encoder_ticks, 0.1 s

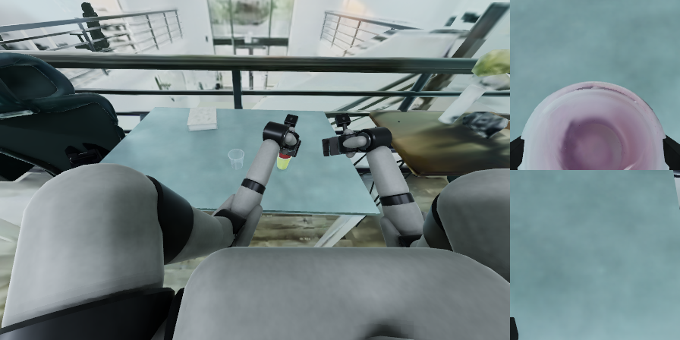R joints -5 27 4 -124 33 73 17, 591 -283 137, 73 -13 -67, 1 -98 20, 89. L joints -7 -15 -27 -104 -2 74 4, 602 -83 120, 64 -32 -70, -44 -90 1, 65. Torso joints 586. Base. Camera 65 57 554, 68 -1 -73, 0 -100 1
1987,2360,2091,641,2424,2877,2246,89,1963,1883,1741,867,2024,2886,2090,65,586,0,0,2048

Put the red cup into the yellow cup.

1987,2360,2091,641,2424,2877,2246,89,1983,1878,1740,868,1966,2880,2053,63,586,0,0,2048
